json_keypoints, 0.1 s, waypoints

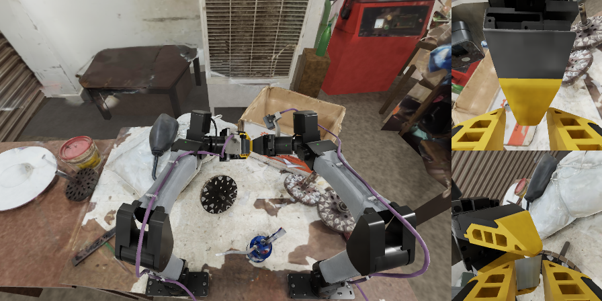R 356 -7 287, 25 92 -31, 56 -40 -72, 20. L 357 5 285, 25 -91 -33, -81 -1 -58, 34. Camera -106 60 840, 62 2 -78, 2 -100 -1
{"right": {"points": [326.4, -116.8, 324.5, 344.7, 1.3, 301.7, 367.2, -14.5, 272.8]}, "left": {"points": [326.9, 113.4, 325.4, 335.6, 4.2, 269.7, 379.1, 4.9, 300.9]}}

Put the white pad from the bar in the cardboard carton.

{"right": {"points": [325.9, -116.6, 326.0, 343.5, 1.0, 302.6, 363.6, -12.2, 277.4]}, "left": {"points": [326.4, 113.7, 324.7, 325.0, 4.2, 262.2, 388.1, 5.0, 307.8]}}
